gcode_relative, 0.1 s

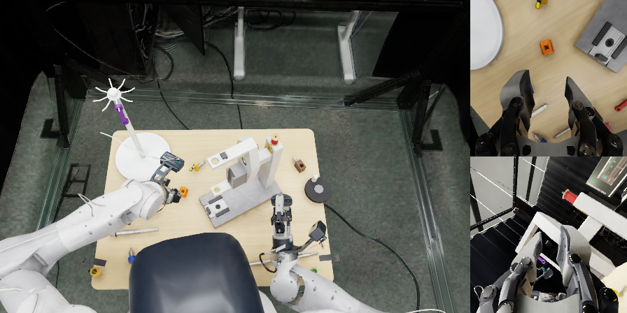R 363 -194 310, 85 7 52, 52 -32 -79, 19. L 444 126 151, 44 -22 -87, -48 -88 -2, 40. Camera 17 -44 1255, 44 -3 -90, -1 -100 2

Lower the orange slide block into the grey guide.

T1 G91 G1 X-3.6 Y1.4 Z-0.2 A-6.8 B-1.4 C0.0 S19.7
T2 G91 G1 X3.3 Y-1.8 Z-9.4 A0.7 B2.5 C1.8 S34.8
